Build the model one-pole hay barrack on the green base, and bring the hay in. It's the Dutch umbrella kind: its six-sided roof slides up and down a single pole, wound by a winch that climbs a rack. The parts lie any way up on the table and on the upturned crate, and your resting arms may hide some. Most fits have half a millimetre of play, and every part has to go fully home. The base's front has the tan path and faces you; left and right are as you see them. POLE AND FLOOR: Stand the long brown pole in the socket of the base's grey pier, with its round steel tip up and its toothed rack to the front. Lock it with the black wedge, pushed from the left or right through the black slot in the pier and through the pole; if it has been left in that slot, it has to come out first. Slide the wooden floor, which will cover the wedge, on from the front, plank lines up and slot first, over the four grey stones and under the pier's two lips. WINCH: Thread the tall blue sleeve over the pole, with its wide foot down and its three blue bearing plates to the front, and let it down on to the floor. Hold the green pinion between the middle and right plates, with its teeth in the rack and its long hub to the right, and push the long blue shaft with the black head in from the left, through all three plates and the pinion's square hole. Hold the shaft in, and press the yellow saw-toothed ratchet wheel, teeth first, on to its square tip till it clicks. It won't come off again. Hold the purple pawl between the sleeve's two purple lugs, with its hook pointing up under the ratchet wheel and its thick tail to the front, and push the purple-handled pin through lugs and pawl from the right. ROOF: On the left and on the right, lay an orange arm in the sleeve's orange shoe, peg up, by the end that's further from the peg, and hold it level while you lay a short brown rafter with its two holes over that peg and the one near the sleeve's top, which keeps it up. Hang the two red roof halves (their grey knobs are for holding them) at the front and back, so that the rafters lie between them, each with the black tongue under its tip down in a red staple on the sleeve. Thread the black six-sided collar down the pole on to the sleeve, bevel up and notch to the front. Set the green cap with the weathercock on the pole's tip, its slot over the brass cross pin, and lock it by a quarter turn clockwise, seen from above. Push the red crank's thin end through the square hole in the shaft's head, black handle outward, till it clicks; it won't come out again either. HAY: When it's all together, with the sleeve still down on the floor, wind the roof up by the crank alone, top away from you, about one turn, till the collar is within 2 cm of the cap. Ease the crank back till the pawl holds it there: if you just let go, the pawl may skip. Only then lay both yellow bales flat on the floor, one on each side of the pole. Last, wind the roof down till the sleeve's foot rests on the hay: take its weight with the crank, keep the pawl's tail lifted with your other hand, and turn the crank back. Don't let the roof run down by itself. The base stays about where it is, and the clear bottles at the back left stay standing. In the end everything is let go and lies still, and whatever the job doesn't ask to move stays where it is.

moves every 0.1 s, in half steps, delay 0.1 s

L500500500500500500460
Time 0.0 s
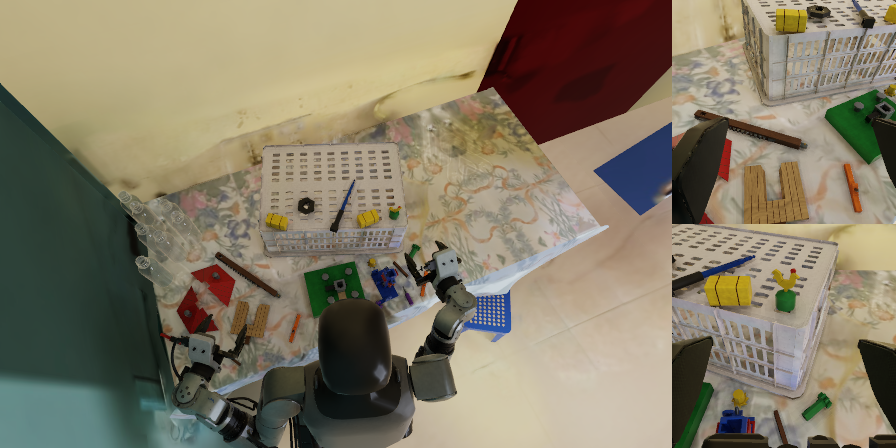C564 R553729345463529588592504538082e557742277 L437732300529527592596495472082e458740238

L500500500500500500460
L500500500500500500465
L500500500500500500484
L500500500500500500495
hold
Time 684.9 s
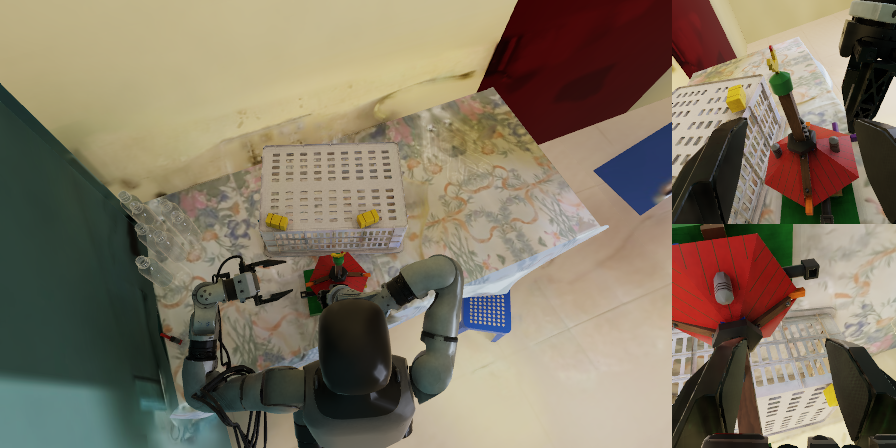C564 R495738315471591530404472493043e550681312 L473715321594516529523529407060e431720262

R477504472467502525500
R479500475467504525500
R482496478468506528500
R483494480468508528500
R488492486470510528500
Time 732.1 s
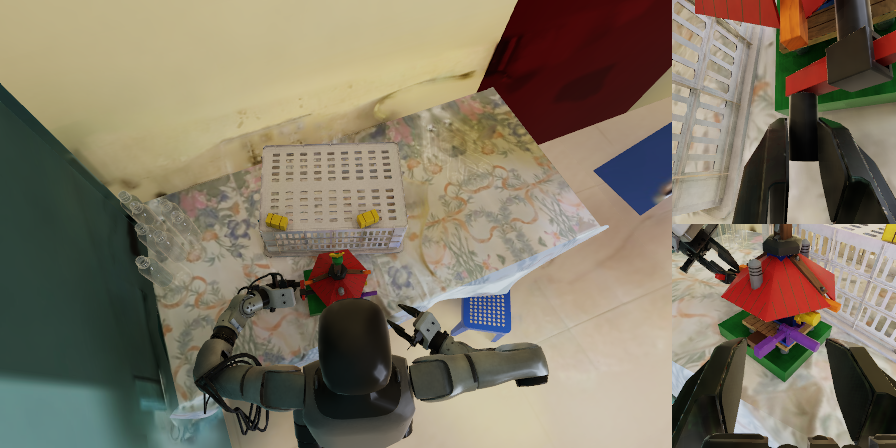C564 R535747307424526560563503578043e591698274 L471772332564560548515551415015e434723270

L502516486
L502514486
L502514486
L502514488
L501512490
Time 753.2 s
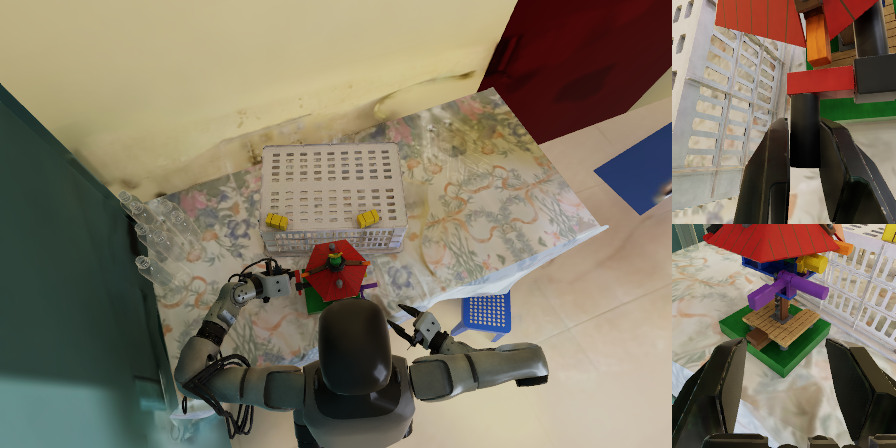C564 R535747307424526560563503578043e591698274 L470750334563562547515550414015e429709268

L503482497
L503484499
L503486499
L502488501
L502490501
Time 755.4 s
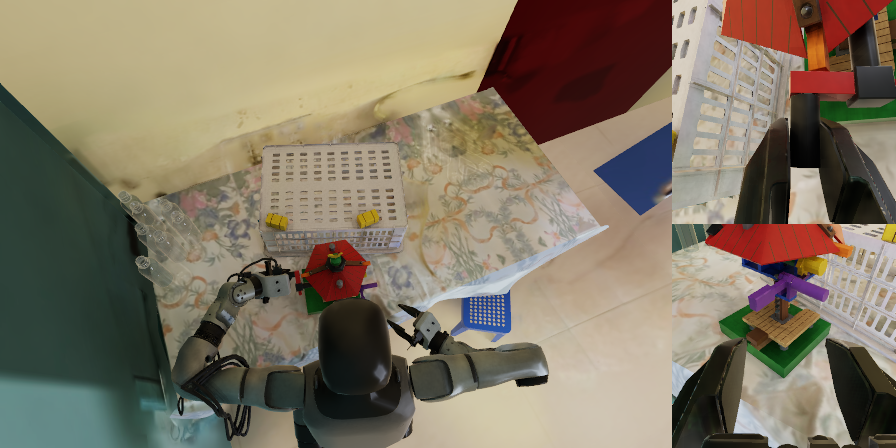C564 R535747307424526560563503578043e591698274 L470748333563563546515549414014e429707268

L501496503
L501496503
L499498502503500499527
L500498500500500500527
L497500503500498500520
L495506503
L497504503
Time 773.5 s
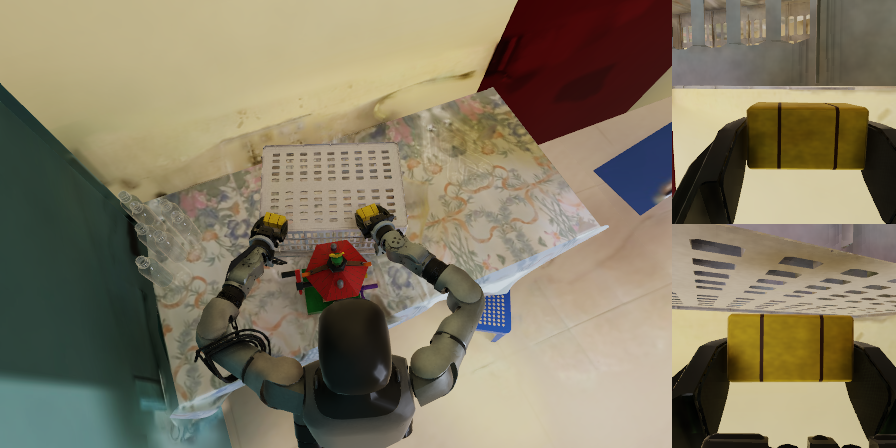C564 R520738377464546581408498460056e569705307 L458743372520541589403500522056e436709288

R522484496500494500490 L485478495501506498490
R530486497501494498490 L479478493501508498490
R527486494503492499490 L481478494501508498490
R529490494501492498490 L476478495500508500490
R525494495501494498490 L478480495500506500490
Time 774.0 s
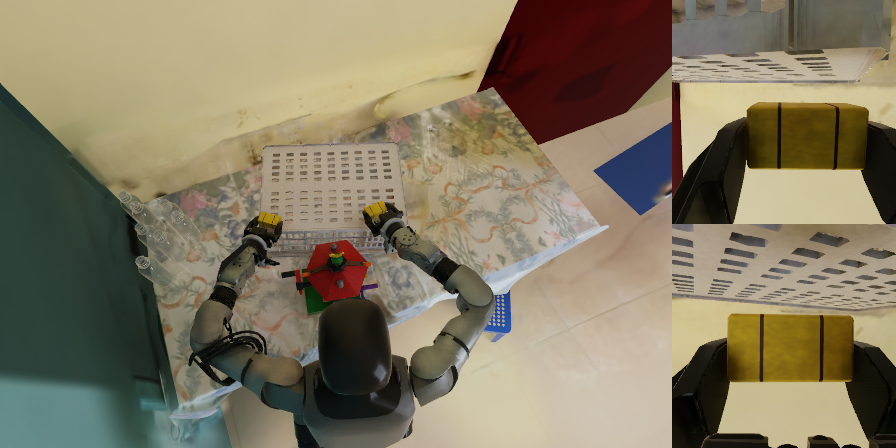C564 R526734376461546580410499456056e573701304 L454740370525542587404501528056e434706286

R526498491501494498490 L479486493501508498490
R529502488499492497490 L478488489501508496490
R531502487499490497490 L474490488501508496490
R529502486499490497490 L475492486501510498490
R532504485499492497490 L478494485501510498490
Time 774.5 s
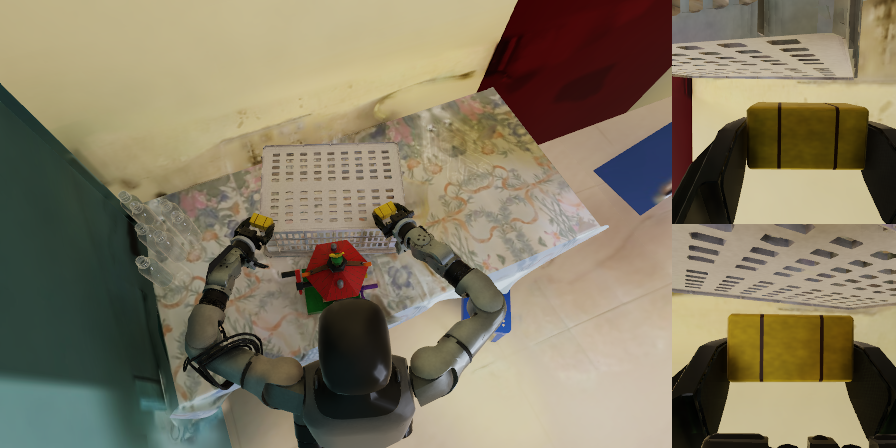C564 R532733374456546577413500451056e577699301 L450738367532542585406504534056e433704283

R532504485499492497490 L476496484501510498490
R532504485499492497490 L474496483499508497490
R529504486498492499490 L475496486501508498490
R528508484498490499490 L480502483500508500490
R527512479498490499490 L484506483500510500490
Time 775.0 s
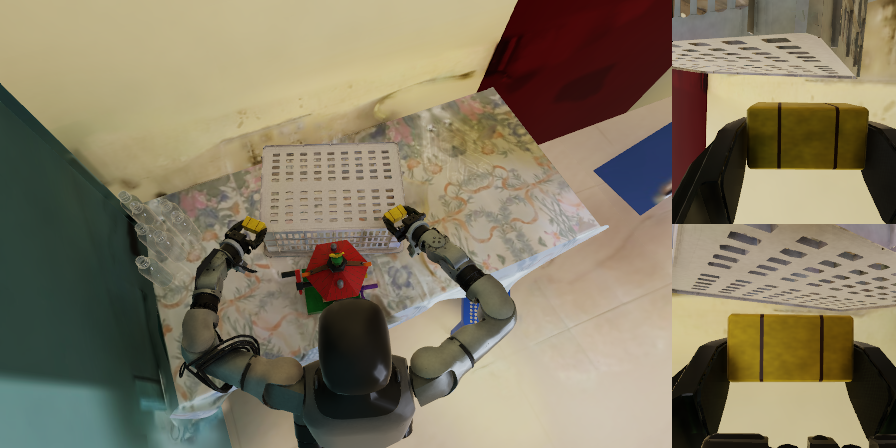C564 R537732371451547574416499445056e581697297 L446737363540541582409507541056e432703281

R530512478498490499490 L487508481500510500490
R528512477497490501490 L487510481500510500490
R526512477497488501490 L485512481497510501490
R528512477496490501490 L485510481497510501490
R532512478496490501490 L485512481497510501490
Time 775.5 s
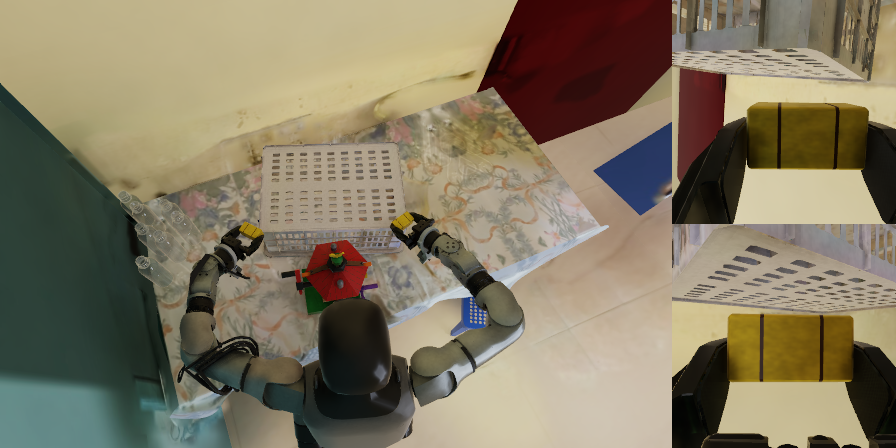C564 R542734366444547568422497438056e583696293 L444738359547541578413508549056e432704280

R529512482496494501490 L486512483499508502490
R525516480498492499490 L491516482499510502490
R520520477498490499490 L498520480497512503490
R520524475496488499490 L500524481497512503490
R521524473496488499490 L500524479497512503490
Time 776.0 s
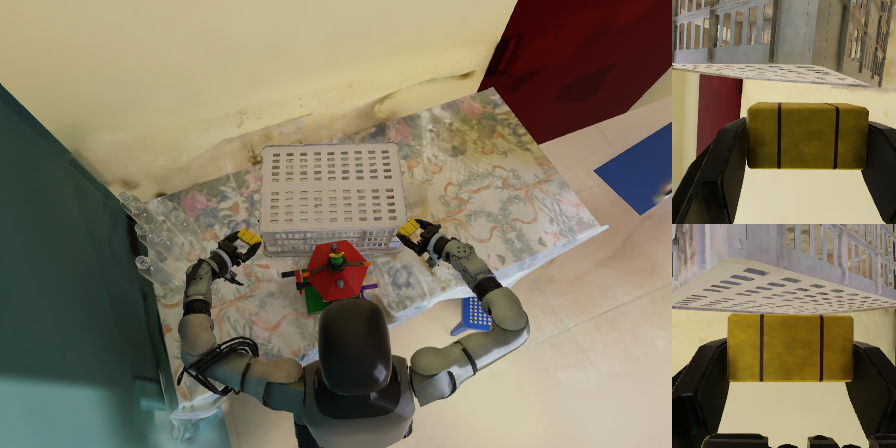C564 R545736361437547562428494431056e585696290 L444741356554541574417509556056e432705280

R523522474496488499490 L500526479497514503490
R523524472496488501490 L500524479499514504490
R520518481498492499490 L498520485499510504490
R516520482498492499490 L501520484499508504490
R513526479497490497490 L507524483497510503490e502500507
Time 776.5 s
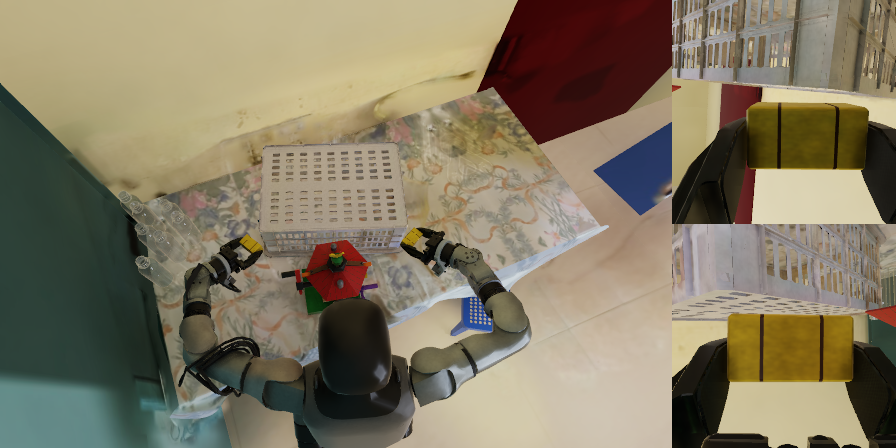C564 R547739356431547555435492424056e586697289 L445744352560541568423508563056e432707280

R512532476497488497490 L510530480497514503490e503502509
R508534473497488497490 L510530480497514503490
R508532473496488499490e496504507 L507532479497512503490
R508532473494488498490e496502507 L508528481497512503490
R506534475494488498490 L510530480497512503490
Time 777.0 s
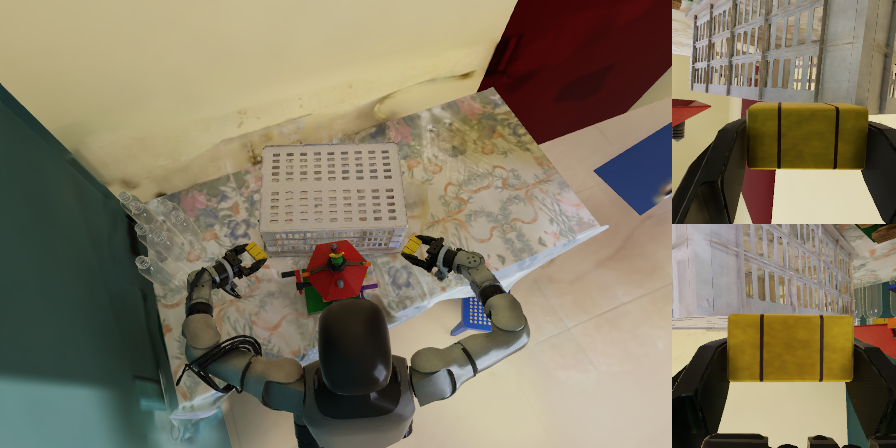C564 R547744351425548546444493417056e585698290 L448750348567543561430508571056e433708282

R503536476494490498490 L510530480498514506490
R501534477497488497490 L513530479498514506490
R501536477497488497490 L514530481498514506490
R501536477497488497490 L515530479498514506490
R501536477497488495490 L515530479496514505490
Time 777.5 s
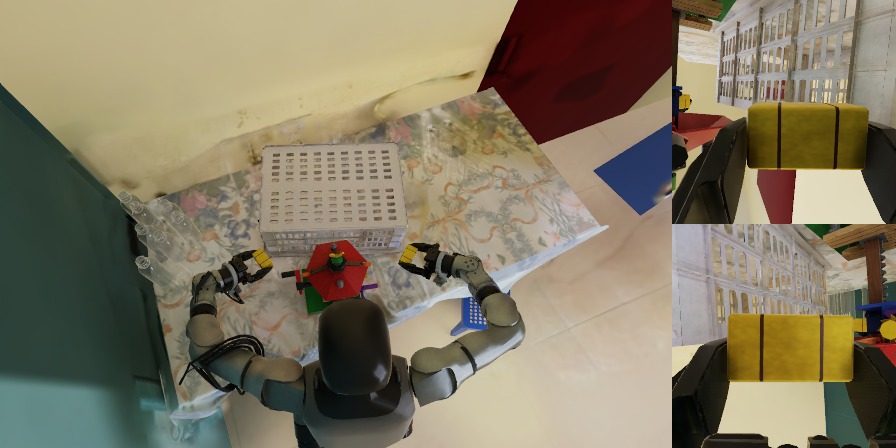C564 R545749347421548538453491412056e584701291 L453754345572543554438507578056e434711282

R503528482497490495490 L507524483496508505490
R502528482497490495490e492504512 L509524486496508505490
R498530480497490497490e490504514 L514526483499510504490
R496534480495490496490 L520528481499514504490
R496536480495492496490 L519528481499514504490e509504513
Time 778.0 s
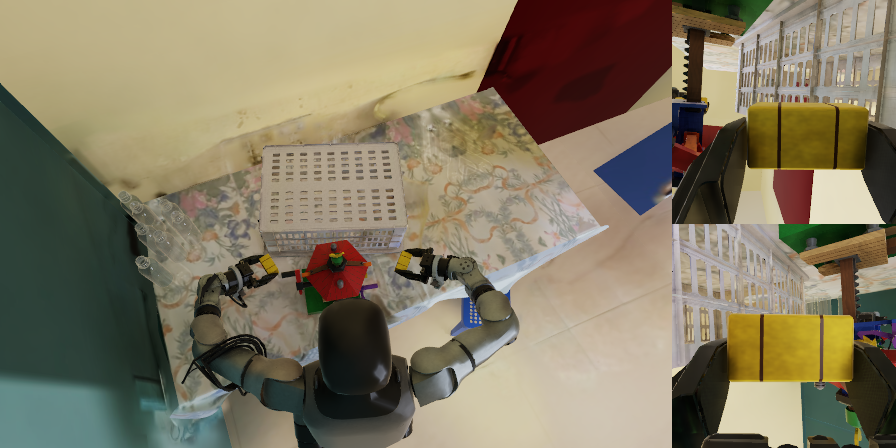C564 R542754343418549529463491408056e582703294 L457758342576544548444506583056e435713283

R495532482497490495490 L519528481498514506490e509504513
R493532481499488496490 L516526482499512504490
R498532480497490495490 L512526483499510504490
R495530482499490496490 L515524484499510504490
R491530482499490496490 L518524483499510504490
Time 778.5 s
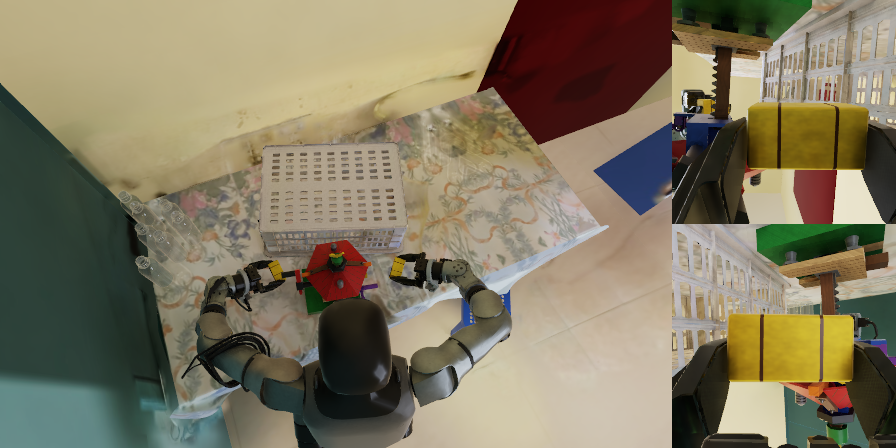C564 R538758341416549522470492405056e580707296 L462762339580545541452505588056e436715285

R488532479499488496490e482510517 L520524481499512504490
R488530479499490496490e482508517 L525524480499514502490
R491530482499492497490 L525524480499514502490
R491532482499492497490 L523526480499514502490
R490528486499490496490 L520524481499512504490
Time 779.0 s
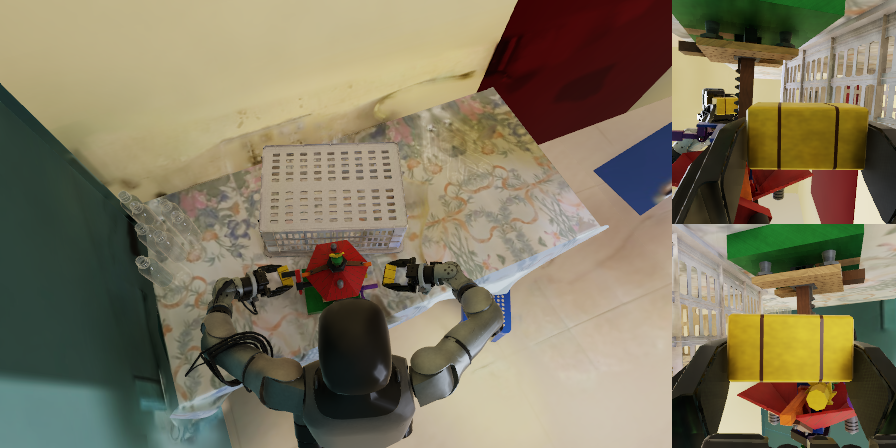C564 R532763337414549514481494402056e577709299 L468766336583543534460504592056e438718286

R490528486499490496490 L520522481499512504490e510504514
R486528483501490496490 L522522482499512502490e510504514
R484526485501490496490 L524518482502512501490
R486524485501490496490e481506515 L520518483502510501490
R488524486502492494490e479504514 L517514486501508503490
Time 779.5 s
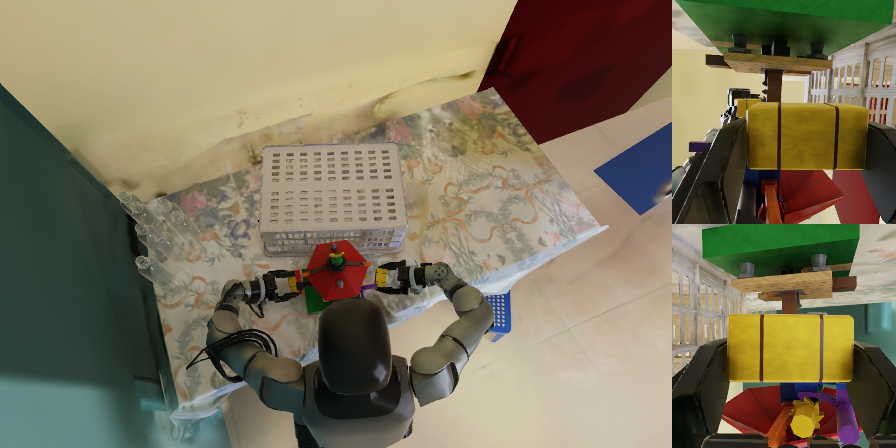C564 R527766334413548506491496401056e573713301 L473768333586542527469503595056e440719288

R493520489501494496490 L519516487499510502490
R497520491 L515516484499510502490
R494518492501496498490 L515514486501508503490
R496518492501496496490 L510514486501508504490
R500516494 L508514488499506502490
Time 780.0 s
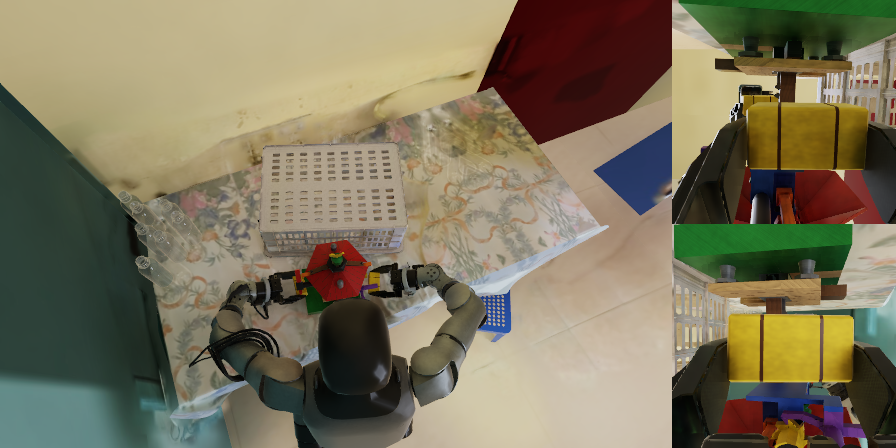C564 R523768333412548503495498400056e570714303 L477770331588542524473501596056e441721289

R502516492499498496490 L507512490497506501490
R500516492499496496490 L507510492e508500509
R499516491e485504508 L506508494499504502490
R499516491499496496490e485502508 L507508492
R502514494 L507508492500504500490
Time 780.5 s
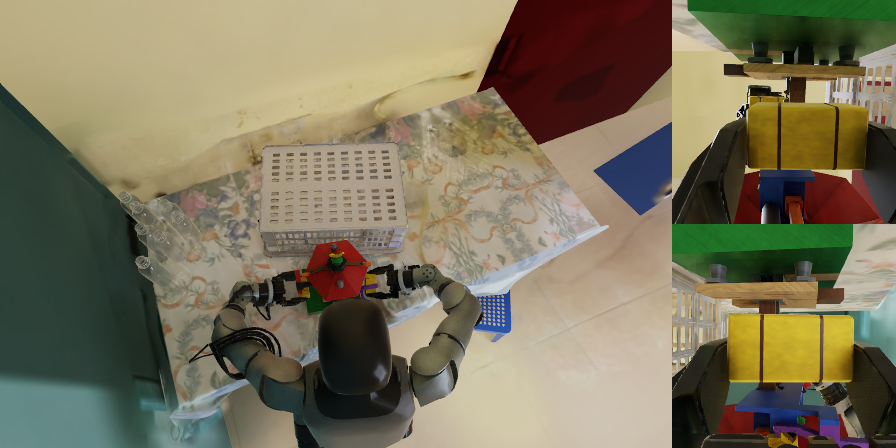C564 R520769332412548500499499400056e568715304 L479771330589541521477501597056e442721290

R503512497501500496490 L507508492
R501510498501498496490 L508508494499504502490
R499510496 L507510492499504502490
R499512496501496496490 L507510490499506502490
R500512494 L507508490499506502490
